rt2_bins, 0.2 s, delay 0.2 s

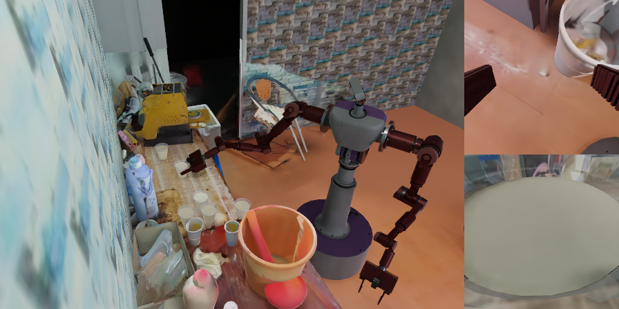R 644 -836 54, 73 -53 -42, -59 -81 -1, 73. L 522 394 -263, 59 -1 -81, -1 -100 1, 92. Base. Head -55 40. Camera 1663 389 1240, -65 -51 -56, -62 78 0

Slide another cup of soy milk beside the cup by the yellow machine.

0 128 129 135 129 130 128 62 128 128 128 128 128 128 0 128 128 128 128 128
